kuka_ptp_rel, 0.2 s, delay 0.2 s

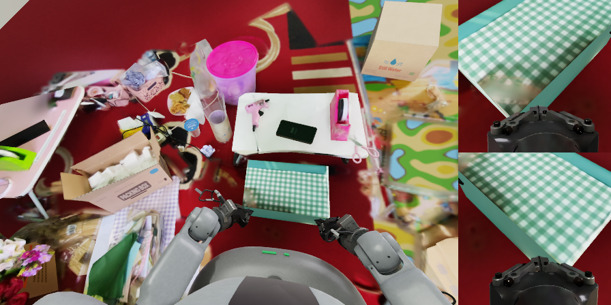R joints -72 58 4 97 3 -36 -21, 344 -128 85, 39 39 -84, 71 -71 1, 0. L joints 77 -72 -18 -95 18 33 35, 347 114 84, 40 -38 -83, -71 -71 -1, 0. Camera 118 4 1013, 46 23 -86, 17 -97 -17

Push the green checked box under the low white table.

R: PTP_REL {A1 1.78, A2 3.70, A3 1.12, A4 -3.44, A5 0.49, A6 1.69, A7 2.54}
L: PTP_REL {A1 -2.06, A2 -3.29, A3 -1.12, A4 3.36, A5 -0.54, A6 -2.01, A7 -3.44}
